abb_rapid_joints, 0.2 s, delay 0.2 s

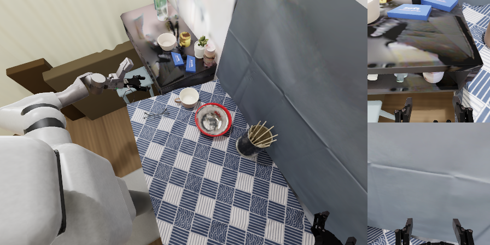R joints 18 26 15 -108 5 53 29, 584 -364 299, 94 12 -31, 15 -99 7, 69. L joints 53 39 -35 -104 -43 14 -17, 329 526 41, 84 0 -55, 0 -100 0, 70. Camera 245 -99 849, 19 35 -92, 89 -46 0
T_ROB_R: MoveAbsJ [18.0,25.9,15.0,-107.6,4.6,53.4,28.8], vmax, fine, tool0;
T_ROB_R: g_MoveTo 69.1;
T_ROB_L: MoveAbsJ [53.1,39.1,-34.9,-104.2,-42.9,13.7,-16.6], vmax, fine, tool0;
T_ROB_L: g_MoveTo 69.6;

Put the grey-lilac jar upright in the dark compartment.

T_ROB_R: g_MoveTo 70.2;
T_ROB_L: MoveAbsJ [55.8,37.6,-37.5,-105.7,-43.3,13.3,-17.8], vmax, fine, tool0;
T_ROB_L: g_MoveTo 70.2;
